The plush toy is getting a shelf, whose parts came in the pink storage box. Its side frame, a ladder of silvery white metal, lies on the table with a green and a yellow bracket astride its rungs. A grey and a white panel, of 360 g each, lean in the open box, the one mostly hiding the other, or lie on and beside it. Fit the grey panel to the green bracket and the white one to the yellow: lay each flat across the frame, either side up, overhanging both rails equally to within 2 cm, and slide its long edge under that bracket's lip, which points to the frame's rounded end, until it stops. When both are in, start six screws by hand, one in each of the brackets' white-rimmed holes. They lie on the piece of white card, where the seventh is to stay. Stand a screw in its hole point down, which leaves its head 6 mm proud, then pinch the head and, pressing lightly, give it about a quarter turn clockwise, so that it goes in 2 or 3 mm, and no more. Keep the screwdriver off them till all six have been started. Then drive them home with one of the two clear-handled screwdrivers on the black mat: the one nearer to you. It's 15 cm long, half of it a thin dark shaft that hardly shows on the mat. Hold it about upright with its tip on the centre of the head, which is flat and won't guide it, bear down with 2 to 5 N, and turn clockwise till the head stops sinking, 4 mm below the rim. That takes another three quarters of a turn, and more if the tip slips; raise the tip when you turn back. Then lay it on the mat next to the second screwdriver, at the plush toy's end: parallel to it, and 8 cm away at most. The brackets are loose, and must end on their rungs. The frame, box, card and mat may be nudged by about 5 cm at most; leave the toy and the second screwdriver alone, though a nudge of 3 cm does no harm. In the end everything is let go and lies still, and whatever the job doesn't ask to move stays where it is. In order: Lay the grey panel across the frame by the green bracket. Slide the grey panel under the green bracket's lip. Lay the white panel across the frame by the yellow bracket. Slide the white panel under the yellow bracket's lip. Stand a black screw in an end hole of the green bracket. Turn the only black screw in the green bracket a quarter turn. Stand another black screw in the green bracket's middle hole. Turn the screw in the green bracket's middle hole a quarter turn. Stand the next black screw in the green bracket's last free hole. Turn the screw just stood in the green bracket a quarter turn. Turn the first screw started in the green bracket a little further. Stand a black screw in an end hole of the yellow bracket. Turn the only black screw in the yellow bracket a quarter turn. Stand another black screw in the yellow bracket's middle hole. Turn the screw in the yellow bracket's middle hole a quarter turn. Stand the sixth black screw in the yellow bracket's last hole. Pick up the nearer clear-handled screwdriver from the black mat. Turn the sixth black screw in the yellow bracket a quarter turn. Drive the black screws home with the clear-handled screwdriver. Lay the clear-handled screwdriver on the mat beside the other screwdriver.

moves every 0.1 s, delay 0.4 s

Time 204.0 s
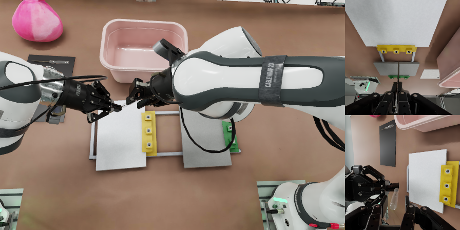C568 R487654316433574494574567502034e612548261 L477664317574567504495500600003e374547246

R493503503504500500500
R495501503504500500500
R496500503503500501500
R497500503503500501500
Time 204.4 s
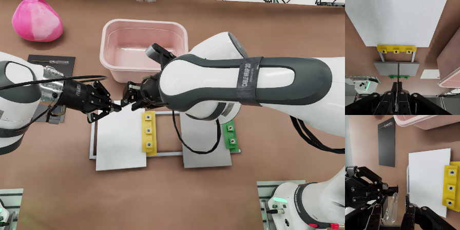C568 R483658316433574493574567502034e606549262 L477664317574567504495500600003e374547246

R498500503503500500500
R498500503503499500500
R498500502
R499500502
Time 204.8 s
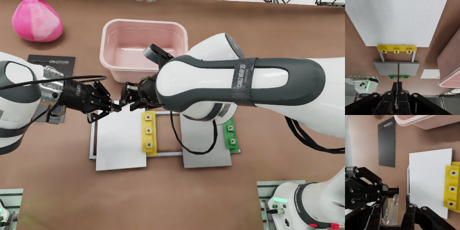C568 R482659316433574494574567502034e605550262 L477664317574567503495500600003e374547246

R500501502
R501500502
hold
hold
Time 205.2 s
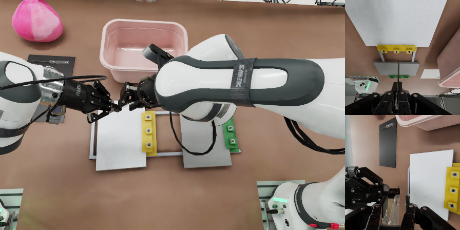C568 R482658316433574495574567504034e605550262 L477664317574567503495500600003e374547246

hold
hold
hold
R503497499
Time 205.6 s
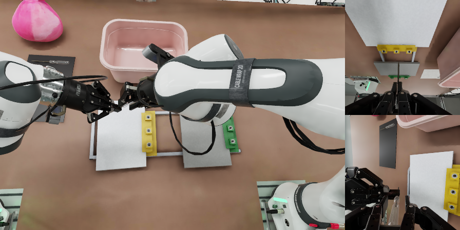C568 R482659317433574495574567504034e605550262 L477664317574567503495500600003e374547246

R505494499
R504496498
R502497498
R501498497
R500499497
R500499498
R500499498
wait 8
R501500499500500500466
R501500499500500500466
R501500500500501500467
R501500500500501500482
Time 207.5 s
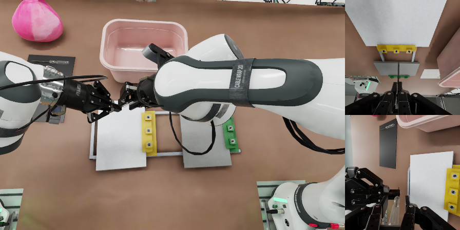C568 R481659317433574495574567504034e605550262 L477664317574567504495500600003e374547246

R501500501500501500490
R501500501500501500490
R501500500500501500490 L500500501500500500535
R501500500 L500500501500500500535
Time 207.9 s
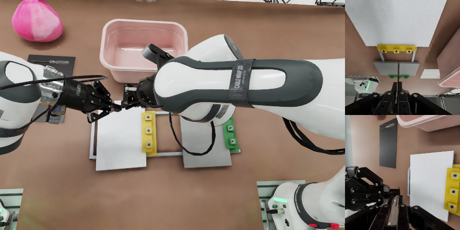C568 R481659316433574495574567504010e605550262 L477664317574567504495500600003e374547246

R501500500 L499499500500500500534
L497498500500500500523
L488490499500500500512
L479482499
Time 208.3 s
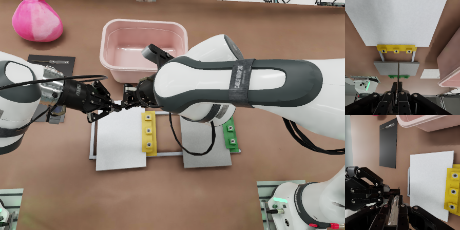C568 R481659316433574495574567504010e605550262 L477664317574567504495500600009e374547246

L467471497
L456465493
L453464489
L454466486
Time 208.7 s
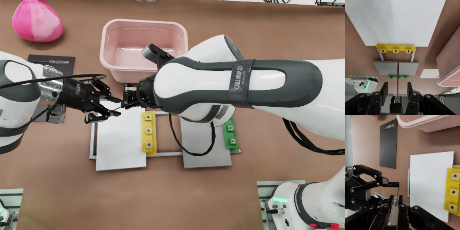C568 R481658316433574496574567504010e604550262 L477663318574567504495500600038e372547246

L461473485
L468480486
L478490488
L485497491
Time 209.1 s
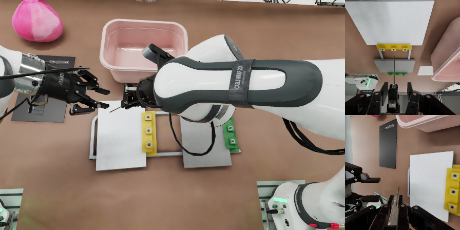C568 R481659317433574496574567504010e605550262 L468654320575566505495499600038e363547239

L490502493499500503500
L492504495498500503500
L492504495498500503500
L492504496499500503500
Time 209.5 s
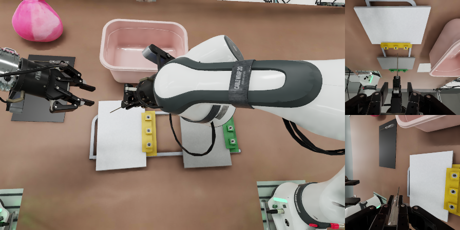C568 R482659316433574496574567504010e605550262 L461646317576565505495499600038e353548231

L493502497
L495500497
L497499497
L499498498
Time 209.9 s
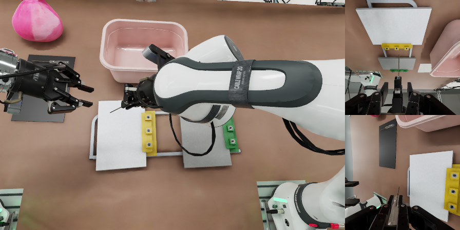C568 R482659316433574496574567504010e605550262 L460647317575566504496499600038e352548230

hold
hold
hold
hold
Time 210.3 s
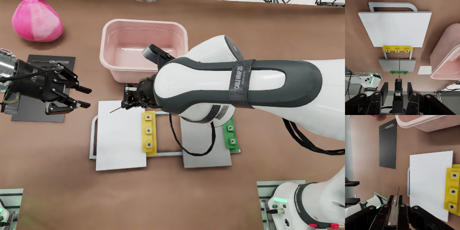C568 R482659316433574496574567504010e605550262 L459647316574567504495500600038e351549229

hold
hold
hold
hold
hold
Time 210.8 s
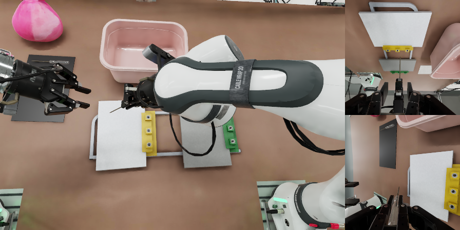C568 R482659316433574496574567504010e605550262 L459647316575567504495499600038e351549229

hold
R507504503511487497490 L504494490504504502500
R514507506521475495490 L508488478508507503500
R519511508533459491490 L513480474524520507500
R523512511540449489490 L514474474539532510500
R522512511542442487490 L513472479549543512500
R520512509541438486490 L513474482553549513500
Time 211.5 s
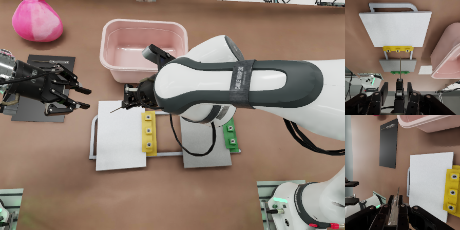C568 R482659316435575496574565515010e605550262 L460647314573568503499497600038e350549227

R518511509539435486490 L513477484553553514500e492506484
R517511509537433486490 L515479485552556515500e495504489
R515511510534431485490 L517479486550558515500
R512510512532430485490 L517479489548560515500
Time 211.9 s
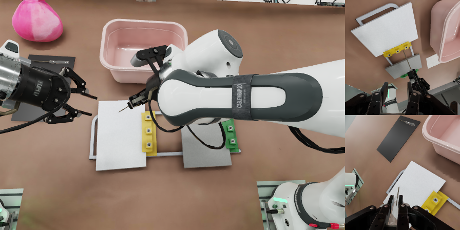C568 R487662319444583497560542568010e606550263 L464641308566575505532466588038e348551222

R508511513529429485490 L517479488545562516500
R506513515526429484490 L518480484543564516500
R504517516524428484490 L519481481542565516500
R502520518522427483490 L519483479541566516500
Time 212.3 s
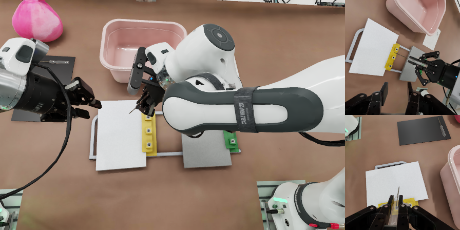C568 R492665320458591498502503600010e606550264 L467636303556582513577443530038e346552218

R501524519518428483490 L517485478540566516500
R501527519516430483490 L516487477539567516500
R501528520512436484490 L514489476538567516500
R501528520510441484490 L512490475538567516500
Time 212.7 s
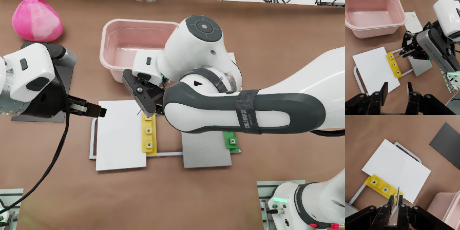C568 R496666321472596498433482572010e605550265 L470632300549585519581464454038e345552219

R501528519507449486490 L510492475539567516500
R500527518505455487490 L509494474539567516500
R500527517503466489490 L507498473540566516500e481505511
R500526516503475491490 L505501472541566516500e480506509
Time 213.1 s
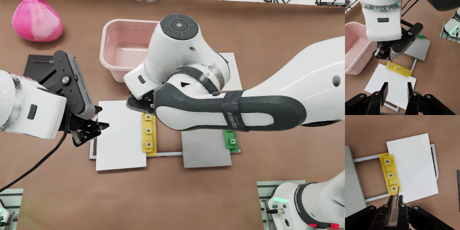C568 R498671322486599499401486508010e600553268 L474630294546586524535507407038e343552222

R500523515502485493490 L504503471542565517500
R500519514502491494490 L502504470543564517500
R500515514502495495490 L502505469544563518500
R500513514502497496490 L501506468545562519500
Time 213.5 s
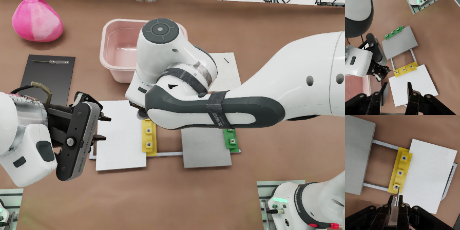C568 R498677324494600499406495466010e595556271 L476629288545584529467546417038e339553225

R500511514502497496490 L500507467545558520500
R499510514502497496490 L500508466545555521500
R499510514502497496490 L500507467542549520500
R499510514502497496490 L500507468538545519500
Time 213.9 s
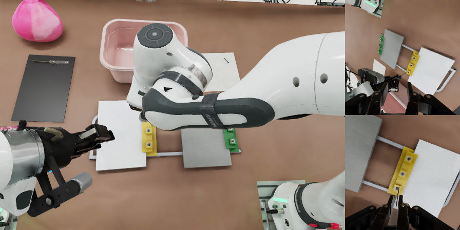C568 R498681324497600499409497459010e593557272 L476632282548580537421557480038e335554226

R499510514502497496490 L500506471533538517500e489506499
R499510514502497496490 L500505473529533515500
R499509511501498497490 L503504468519523510500
R499507508 L506504462510515506500
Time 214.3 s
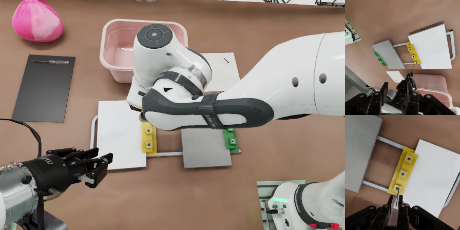C568 R498681324497600499409497459010e593557272 L475636274552572545417531546038e333556224

R499503504 L506501469505509503500
L505499479502506501500
R501497498 L503498487500504500500
R502496497 L503497490499503500500
